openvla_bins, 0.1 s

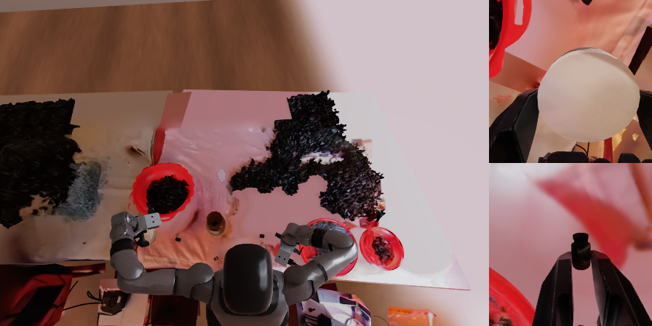R 158 342 1145, -4 59 81, -90 -38 23, 13. L -355 257 1045, 13 47 87, 32 82 -48, 69. Camera 1175, 1 -51 -86

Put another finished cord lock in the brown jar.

128 128 128 128 128 128 0 128 128 128 128 128 128 88
